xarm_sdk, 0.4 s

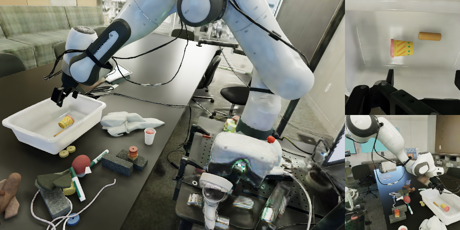R 773 59 179, 37 -2 -93, 3 100 0, 83. Camera 181 675 644, 16 -84 -52, -95 -28 16
arm.set_servo_cartesian([773.2, 58.7, 178.6, -179.7, 21.9, 178.3])
arm.set_gripper_position(836)

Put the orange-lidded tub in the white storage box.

arm.set_servo_cartesian([774.8, 59.2, 177.0, -179.7, 21.8, 178.3])
arm.set_gripper_position(842)
